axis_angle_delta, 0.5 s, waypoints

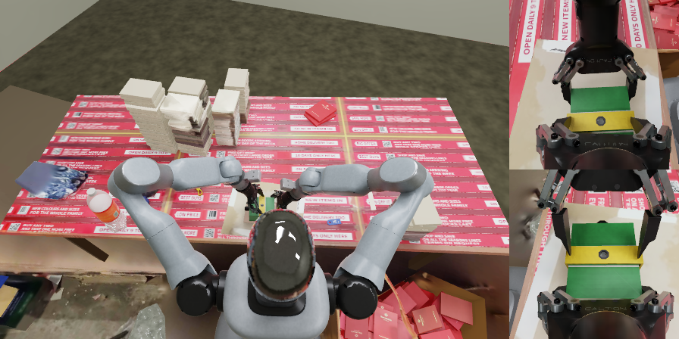R 411 7 38, -1 53 -85, 100 1 0, 92. L 412 37 87, -1 -42 -91, -100 4 -1, 87. Camera -154 36 1192, 56 3 -83, 3 -100 -2

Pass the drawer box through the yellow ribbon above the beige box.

right position: 0.1 0.0 0.0; rotation: 0.46 -0.83 -0.32 0.2; gripper: 10.1
left gripper: 8.6
